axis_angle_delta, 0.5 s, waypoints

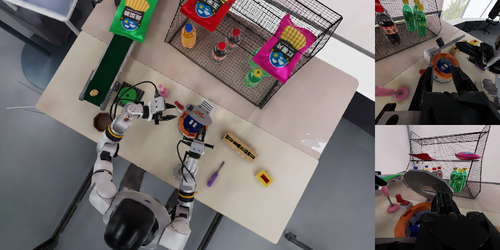R 386 -49 144, 98 19 0, 19 -98 1, 0. L 376 75 160, 48 -75 -45, -77 -60 19, 33. Camera 263 -42 1268, 8 4 -100, 47 -88 0

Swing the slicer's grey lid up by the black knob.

right position: 4.0 -0.9 1.5; rotation: 0.56 0.40 -0.72 0.3
left position: 0.0 0.0 0.0; rotation: 0.09 0.97 0.23 0.2; gripper: 3.4
